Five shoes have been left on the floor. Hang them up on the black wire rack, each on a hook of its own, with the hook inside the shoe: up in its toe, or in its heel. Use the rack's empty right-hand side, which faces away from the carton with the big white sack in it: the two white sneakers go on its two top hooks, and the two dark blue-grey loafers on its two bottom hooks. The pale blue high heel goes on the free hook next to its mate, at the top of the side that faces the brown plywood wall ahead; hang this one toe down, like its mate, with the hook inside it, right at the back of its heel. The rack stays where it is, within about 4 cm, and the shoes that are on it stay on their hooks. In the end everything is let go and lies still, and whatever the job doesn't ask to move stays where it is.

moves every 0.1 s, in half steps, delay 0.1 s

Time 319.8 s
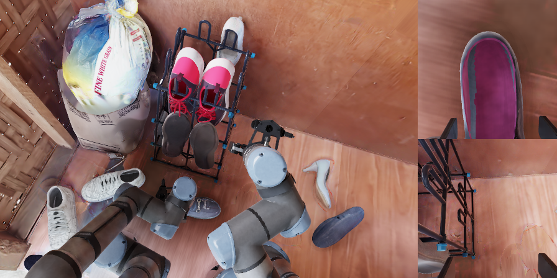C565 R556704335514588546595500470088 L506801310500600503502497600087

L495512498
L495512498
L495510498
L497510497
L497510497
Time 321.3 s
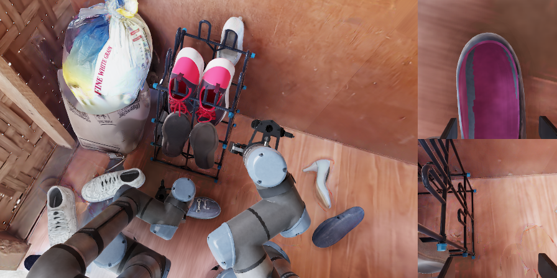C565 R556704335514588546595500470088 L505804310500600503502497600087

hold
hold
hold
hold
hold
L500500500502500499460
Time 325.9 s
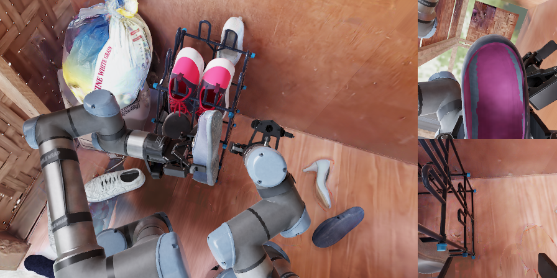C565 R556704335514588546595500470088 L522674316595478477529531591072

L480362518483470468490
L471362513483468468490
L475396509487474477490
L480428505493482484490
L488460503496490491490
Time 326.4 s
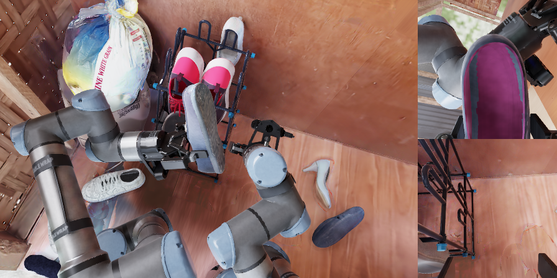C565 R556704335514588546595500470088 L520654319592461494520535591072

L494478501498494495490
L496490502
L498494501
hold
hold
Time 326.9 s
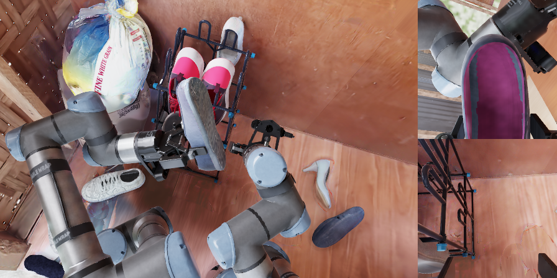C565 R556704335514588546595500470088 L518650319591458498518536592072

hold
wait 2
R496496500
R482484495503494501500
R464466488505486502500
R440442479510474502500
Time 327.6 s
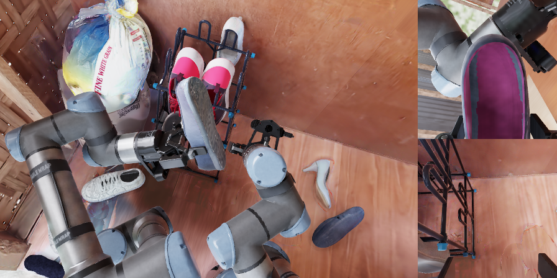C565 R555703334514588546596500471088 L518650319591458498518536592072

R419420466513464505500
R401400450517454508500
R392382435519446509500
R389368419523438512500
R395360405524430515500
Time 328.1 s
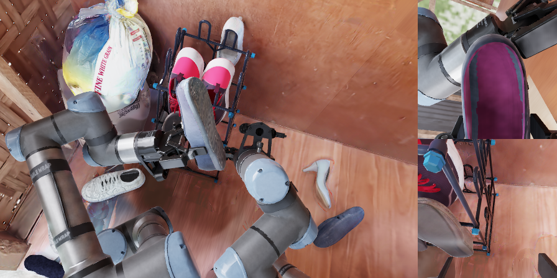C565 R543692329503585553599503489087 L518649318591458498519536591072

R500500500500500500500 L502506505
R500500500500500500500 L501508508
R518518516498508501500 L504514514502494505460
R523524522498510501500 L506516513502494505460
R523526522498510501500 L506516513502494505460
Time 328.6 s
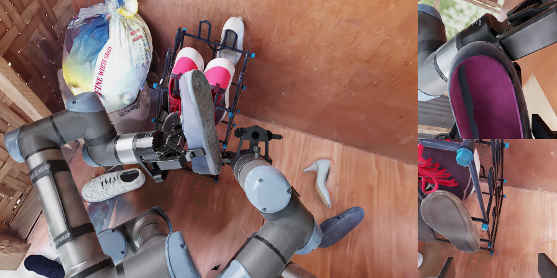C565 R541690327500584555600503495087 L518648318590457497520536591075

R516520517498506501500 L503510507
R509514509 L502506504
R504508505
R502504504
hold
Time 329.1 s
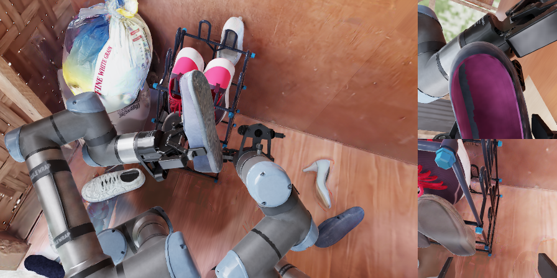C565 R543693329501584554600504492088 L518650319591459498518536592075

hold
hold
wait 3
R503500497497500499500
R509502491491496500500
R519504483480492500500
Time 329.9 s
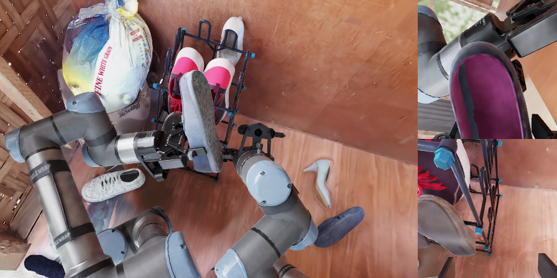C565 R543693330501584554600504492088 L518650319591459499518536592075

R528502474469488503500
R535498466460482509500
R539488465456478520500
R540476467457474531500
R539460474463474539500
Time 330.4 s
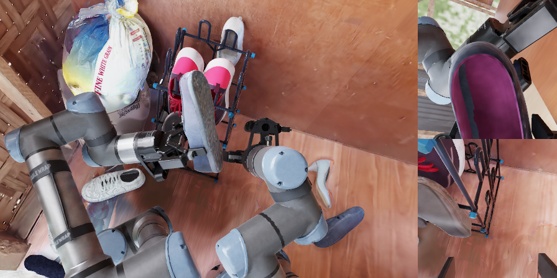C565 R547694326496592539600506498088 L518650319591459499518536592075

R539446485471474548500
R540434497482478552500
R540428506493482552500
R539430513501486546500
R532442512505492535500
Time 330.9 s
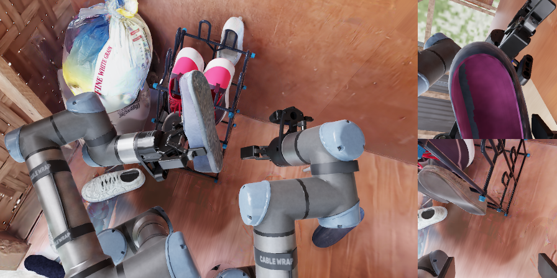C565 R553686324470593523595529508088 L518650319591459499518536592075

R522460510504494524500
R514476507504498514500
R508486503503498507500
R504492500
R502494499
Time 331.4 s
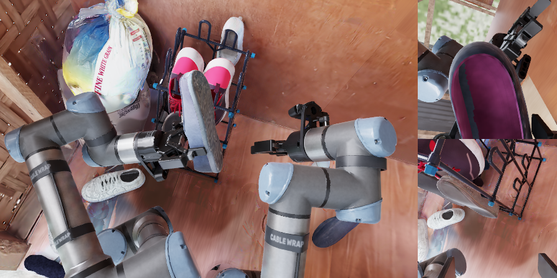C565 R556681325458588523591540512088 L518650319591459499518536592075

hold
R497496497500498500500
R488494492502490504500
R474490486501480508500
R457482478505466515500
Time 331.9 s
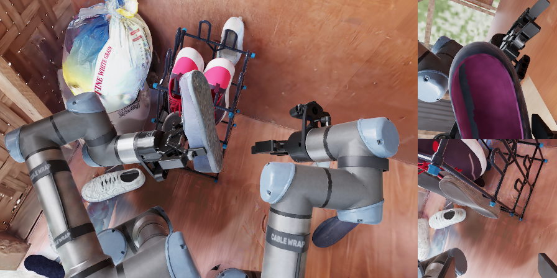C565 R556680325457587523590541514088 L518650319591459499518536592075

R440472470509454520500
R426460463514446527500
R416448459519438533500
R411436459526436539500
R411426459531436543500
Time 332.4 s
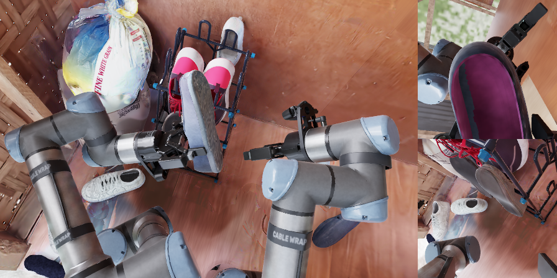C565 R547675320442580515579550537088 L518650319591459499518536592075

R413416463537438547500
R419410466539444548500
R427408474541450547500
R436410481542458545500
R448418486538466540500
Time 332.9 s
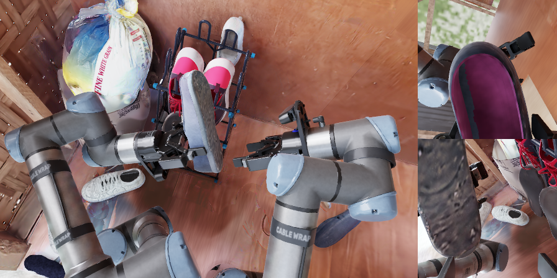C565 R534663315422562507549555567088 L518650319591459499518536592075

R461432491533476533500
R472448495524484524500
R483468497516490515500
R490482498509494509500
R495492498504496505500
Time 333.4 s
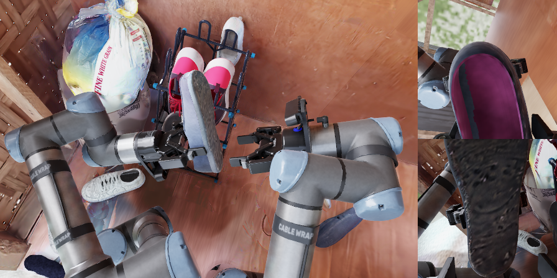C565 R529653313412547505531550581088 L518650319591459499518536592075

R497496499
hold
hold
hold
hold
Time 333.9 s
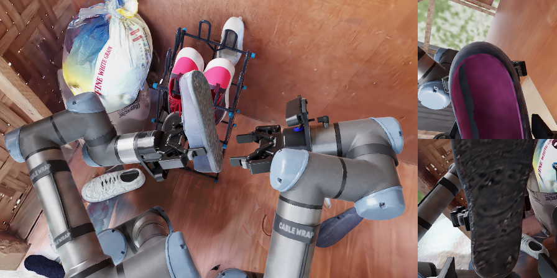C565 R528652313411546505529549582088 L518650319591459499518536592075

R489506500
R479510503501500502500
R473514503
R469516503503500503500
R475512503
R477512502
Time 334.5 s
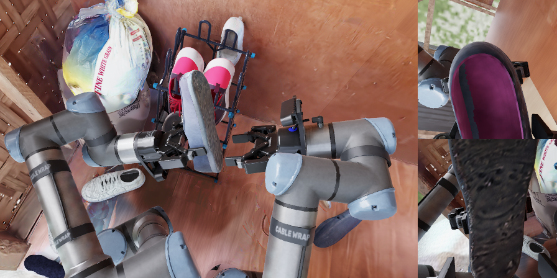C565 R525654314411545505529549582088 L518650319591459499518536592075

R477512502
R477512502501500502500
R478510501
R480510500
R482510499
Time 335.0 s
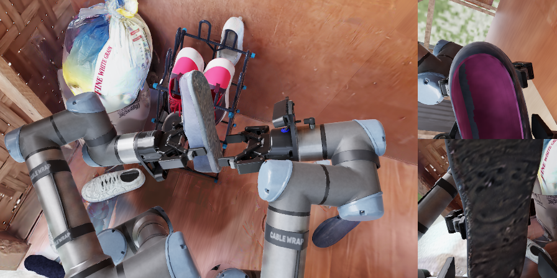C565 R522655314410544505529549583088 L518650319591459499518536592075

R482510499
R485508500
R487506499
R487506499
R488506499
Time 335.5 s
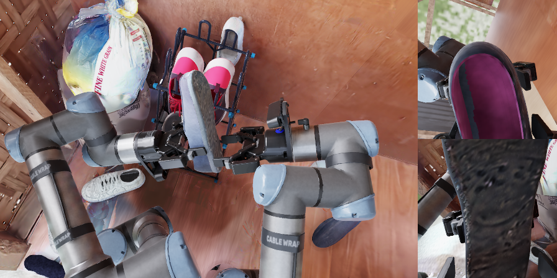C565 R519656314410544505529549583088 L518650319591459499518536592075

R489506500
R489506500
R491506500
R491506500
R491506500
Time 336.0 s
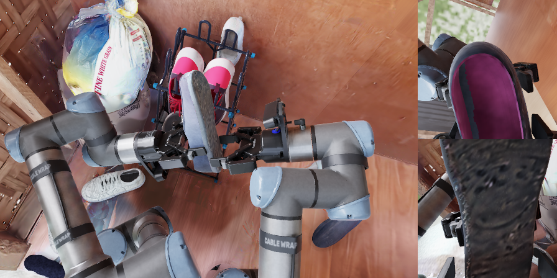C565 R518657314410544505528549583088 L518650319591459499518536592075

R493504499
R493504499
R493504499
R493504499
R493506499
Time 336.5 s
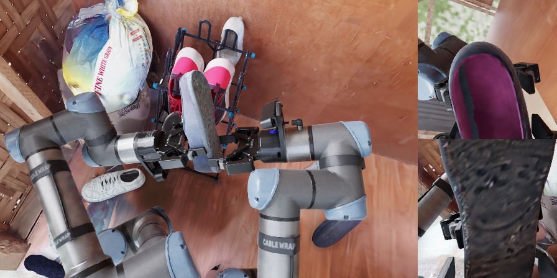C565 R517658314410544505528549583088 L518650319591459499518536592075

R493506499
R493506499
R494504501
R496504500501500502460
R497502499501500502460
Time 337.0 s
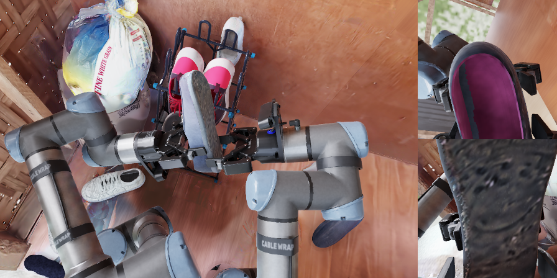C565 R516658314410544505528549583088 L518650319591459499518536592075

R497502499501500502460
hold
R500500500500500500460
R499500498500500500460
R499500498500500500460
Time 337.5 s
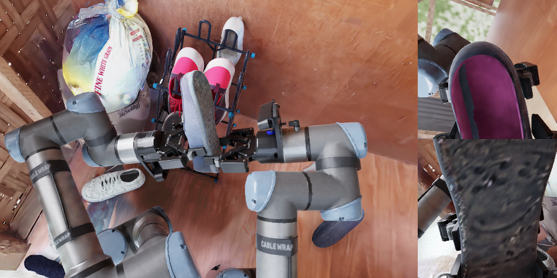C565 R515659315410543505528549583070 L518650319591458498518536592074

R499500498500500500460
hold
hold
hold
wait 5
L501500502500500500514
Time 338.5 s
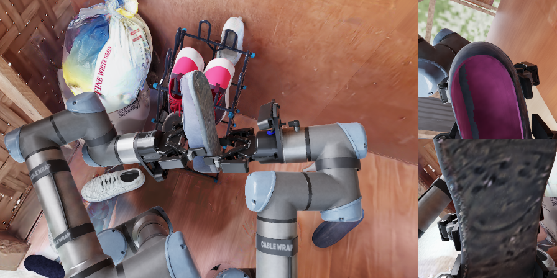C565 R515659315410543505528549583070 L518650319591458498518536592074

L501500502500500500512
L501500502500500500512
L501500502500500500512
L501500502500500500512
hold
